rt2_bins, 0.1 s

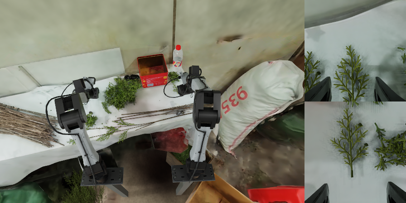R 481 -240 68, 46 17 -87, 33 -94 -1, 63. L 529 344 46, 75 -5 -66, -10 -99 -4, 49. Camera -192 -45 938, 57 1 -82, -3 -100 -3

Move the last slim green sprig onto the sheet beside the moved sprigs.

0 129 128 128 128 128 128 95 128 128 129 128 127 128 128
